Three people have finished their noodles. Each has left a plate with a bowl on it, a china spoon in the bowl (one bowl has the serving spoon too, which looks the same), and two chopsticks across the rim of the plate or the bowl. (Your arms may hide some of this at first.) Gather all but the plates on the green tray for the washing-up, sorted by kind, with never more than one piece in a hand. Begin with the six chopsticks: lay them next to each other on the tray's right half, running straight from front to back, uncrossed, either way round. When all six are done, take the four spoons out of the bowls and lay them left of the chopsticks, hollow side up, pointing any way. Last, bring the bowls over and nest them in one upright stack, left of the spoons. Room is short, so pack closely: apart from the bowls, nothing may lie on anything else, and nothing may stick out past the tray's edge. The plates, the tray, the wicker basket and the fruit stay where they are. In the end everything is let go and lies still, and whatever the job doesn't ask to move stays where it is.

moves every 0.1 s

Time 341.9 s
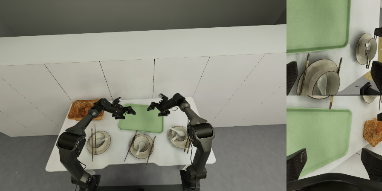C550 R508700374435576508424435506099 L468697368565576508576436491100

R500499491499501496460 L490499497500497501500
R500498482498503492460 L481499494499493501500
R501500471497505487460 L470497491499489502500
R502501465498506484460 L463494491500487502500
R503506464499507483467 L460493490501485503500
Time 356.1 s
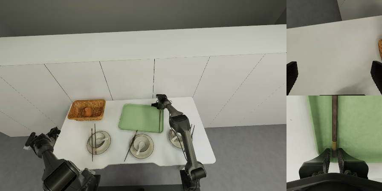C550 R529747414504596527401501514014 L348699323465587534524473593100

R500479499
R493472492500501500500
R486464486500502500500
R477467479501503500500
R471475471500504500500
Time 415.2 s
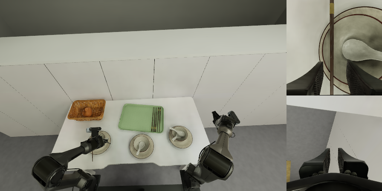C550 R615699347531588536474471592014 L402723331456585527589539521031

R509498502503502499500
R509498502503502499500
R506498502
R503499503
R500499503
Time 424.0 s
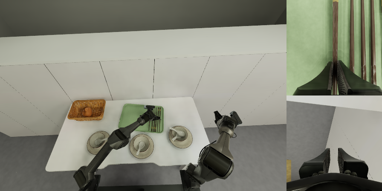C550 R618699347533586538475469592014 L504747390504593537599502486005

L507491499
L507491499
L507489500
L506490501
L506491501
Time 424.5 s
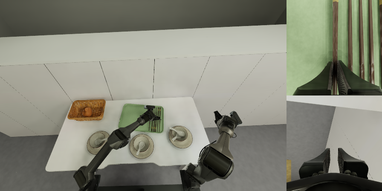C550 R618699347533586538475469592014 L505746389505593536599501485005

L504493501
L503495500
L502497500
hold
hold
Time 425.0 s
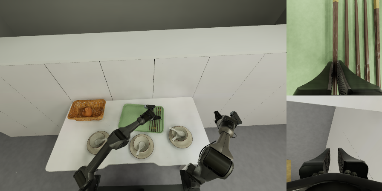C550 R618699347533586538475469592014 L506745390506593537599499484005

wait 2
L502504500
L503507500499499500497
L503508500
L500512498
L496513496498499503497
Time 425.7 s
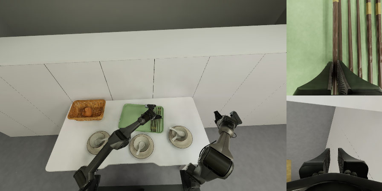C550 R618699347533586538475469592014 L508744391509592539599497484005

L495512496498499503497
L495510496498499503497
L494510497498499503497
L494510497498499503497
L494510497498499503497
L494509497498499503514
L495507498498499502510
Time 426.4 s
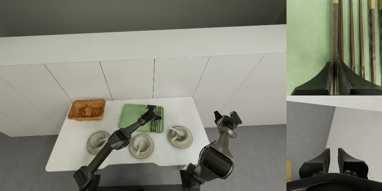C550 R618699347533586538475469592014 L507746390507592537599498485011

L497504499499499501506
L498502500
hold
hold
L499490500
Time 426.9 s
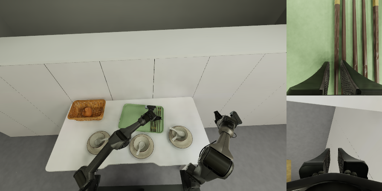C550 R618699347533586538475469592014 L507747390506593537599499485014

L499479500
L497469495499501501500
L497458491498502500500
L496456482497503499500
L495461473495504499500
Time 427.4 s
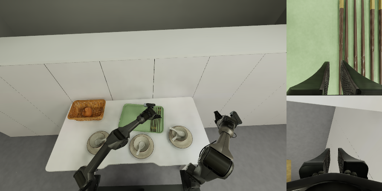C550 R618699347533586538475469592014 L504736386504594534599501485014

L493471465494504500500
L493477462494505500500
L493481460494505499500
L493482461495505498500
L494484461495505498500
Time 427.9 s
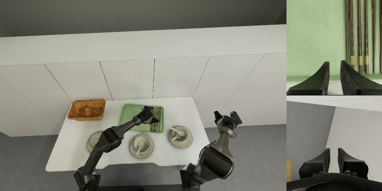C550 R618699347533586538475469592014 L498729370502597524598503481014

L494485461495505498500
L494487461495505498522
L493488460495505498522
L493489459495505498512
L493490459495505498500
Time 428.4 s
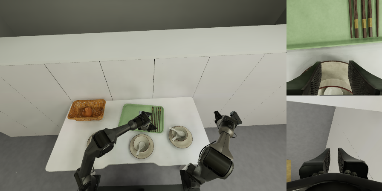C550 R618699347533586538475469592014 L492725353501599516597503475036

L493492459495504498500
L493493459495504498500
L492494459494504498500
L492494459494504498500
L492495459494504499500
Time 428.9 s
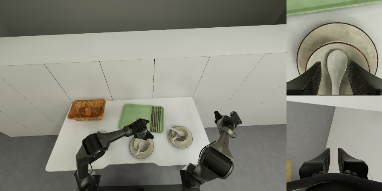C550 R618699347533586538475469592014 L487724336500600507596502471036

L492496459495504499500
L493497461495504499500
L494498466496503499500
L496498472496503498500
L500498482498501498500
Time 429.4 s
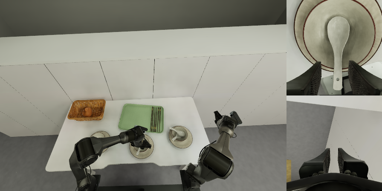C550 R618699347533586538475469592014 L482723322498600501594502465036

L501498486498501498500
L501498487
L500499486498501498500
L501499487
L502499489
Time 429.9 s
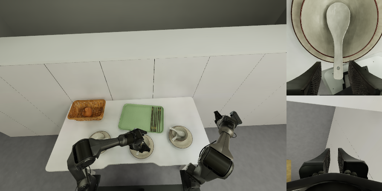C550 R618699347533586538475469592014 L481724317497600499593503464036

L502498490499500498500
L502498490
L502498490498500498500
L503498493
L504498496
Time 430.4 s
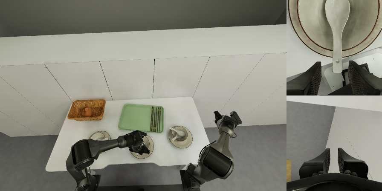C550 R618699347533586538475469592014 L480724314496600497593502463036

L504498497
L504497497
L503498498
L503498498
L503498498
L503498499
L502499500
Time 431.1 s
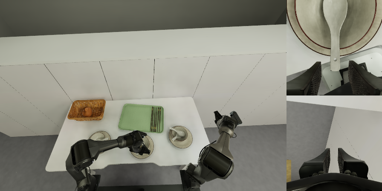C550 R618699347533586538475469592014 L481724314498600497593501464036

hold
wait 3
L500510500
L500519499
L500522499
L499521499
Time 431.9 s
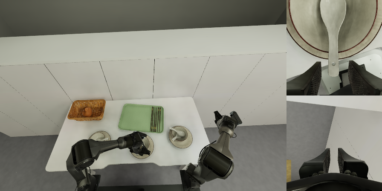C550 R618699347533586538475469592014 L481727314500600497593499464036

L499515499
L499509500
L498506500
L498505499
L498506499
L498506499
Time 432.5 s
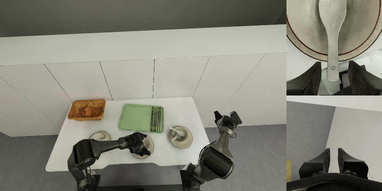C550 R618699347533586538475469592014 L481730314500600497593499464036

L498504500
L499503500
L499501500500500500464
L499500500500500500464
L500500500500500500479
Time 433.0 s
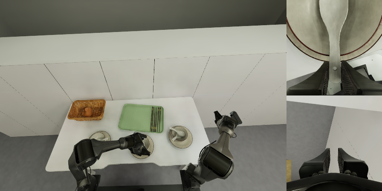C550 R618699347533586538475469592014 L481730313499600497593500464016

L500500500501500500486
L500500500500500500486
L500500500500500500486
L500490500501500499490
L500480500
L500467500502500496490
L501457501503500494490
L501451501503500493490
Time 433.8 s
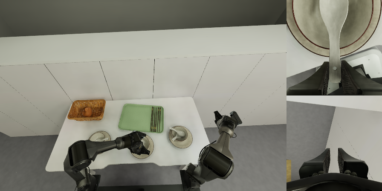C550 R618699347533586538475469592014 L481722313503600499593497464016

L501450501503500493490
L500452504503501495490
L500454507504502496490
L499469521506509497490
L498483533508514498490
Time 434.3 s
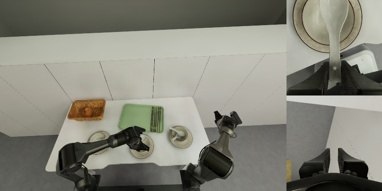C550 R618699347533586538475469592014 L482708316509600503591493459016

L496495542509518500490
L497500547509519501490
L500504548508519500490
L501505548507520500490
L501506548507520499490
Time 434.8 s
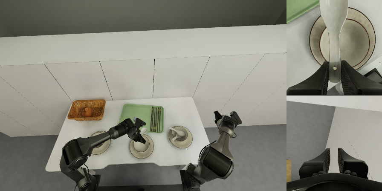C550 R618699347533586538475469592014 L480710333509599508577498436016

L501506547506520498490
L501507546506520496490
L502508545506520494490
L503508545506520493490
L503509545506519492490
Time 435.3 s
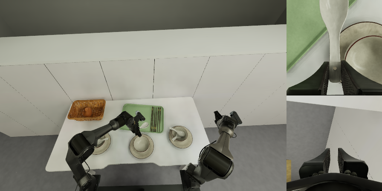C550 R618699347533586538475469592014 L478716350515598510556500417016

L503509545506519492490
L503510544506519491490
L503511543506520491490
L502511543505520491490
L502512542505519491490
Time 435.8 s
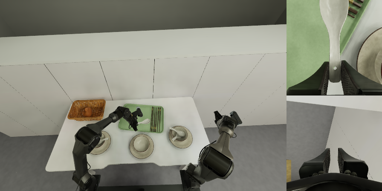C550 R618699347533586538475469592014 L478724365528596507531498405016

L502513542504519491490
L501516539504519491490
L501517537503520491490
L500510523501514494490
L501510518500512494490
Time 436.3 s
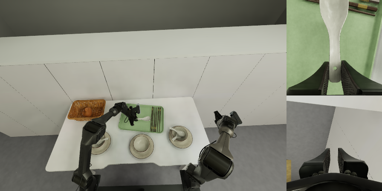C550 R618699347533586538475469592014 L478733379539592503507500400016

L501509516499511494490
L501510517500512494490
L500505511500509496490
L500504508500507496490
L501503507499506496490
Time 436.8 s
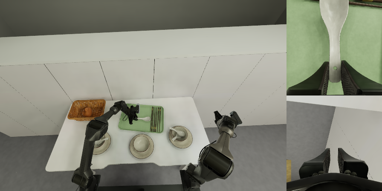C550 R618699347533586538475469592014 L478739384543590498495500400016

L501503506499506496490
L500503506499506496490
L500502505499505496490
L500501505499505496490
L500501505499505497490
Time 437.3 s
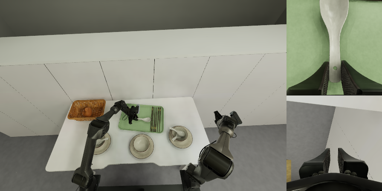C550 R618699347533586538475469592014 L478743386545589494487499401015

L500500505500504497490
L500497503500503497490
L500495502
L500493502
L500492501
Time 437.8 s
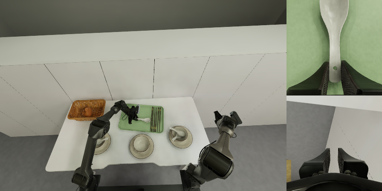C550 R618699347533586538475469592014 L478745386546588493484500401015

L500492501
L500493501
L500494501
L500495501
L500497501
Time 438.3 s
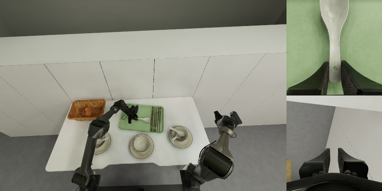C550 R618699347533586538475469592014 L478744387547588492484499401015

L500498501
hold
hold
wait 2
L499504500502500499490
L498508500504500497490
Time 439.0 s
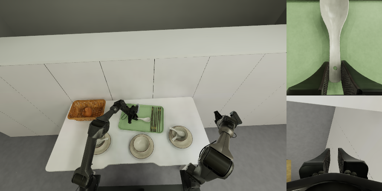C550 R618699347533586538475469592014 L478744386548587491483500401015

L497509501505500497490
L497507503505499497490
L498503504504499499490
L499500503
L499499502
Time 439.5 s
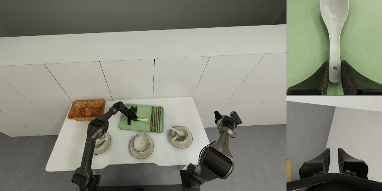C550 R618699347533586538475469592014 L478746386551586495483504402015

hold
hold
hold
L500501501500499500514
L500500501500500500512
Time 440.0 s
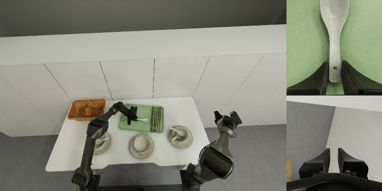C550 R618699347533586538475469592014 L477746386551586495483504402021

L500500500500500500509
hold
hold
hold
L500490499
L500480498
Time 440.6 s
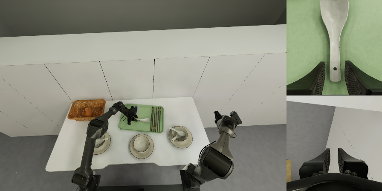C550 R618699347533586538475469592014 L478744387551586496483505402026

L497469496
L494464491499499502500
L485468483497499504500
L478473477496498506500
L472480472496498506500
